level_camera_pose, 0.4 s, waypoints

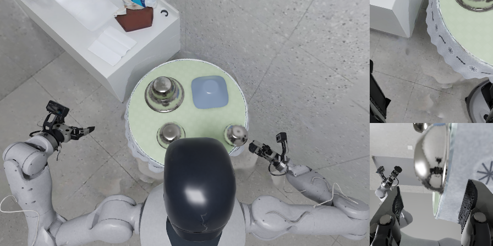R 315 1123 279, -79 0 61, 4 100 6, 68. L -421 877 311, 32 61 72, 91 1 -41, 121. Camera 1142, -1 95 32, 100 1 0
R579781320421500561504600506068 L395719328532561572591501459121

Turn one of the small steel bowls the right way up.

R569781325421500562503600505068
